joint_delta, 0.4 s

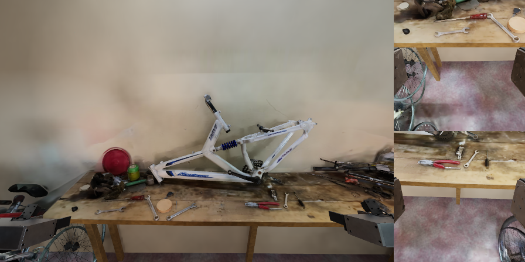R joints 76 -104 -52 -147 35 82 -6, 441 -439 308, 80 0 -59, 1 -100 1, 78. L joints 98 113 -80 -148 14 86 -10, 443 436 298, 78 0 -63, -2 -100 -2, 78. Torso joints 409. Base. Head 0 21. Camera 69 -1 728, 93 0 -36, 0 -100 -1

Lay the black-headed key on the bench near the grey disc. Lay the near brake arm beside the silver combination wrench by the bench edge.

L500500500500500500500499 B519496500
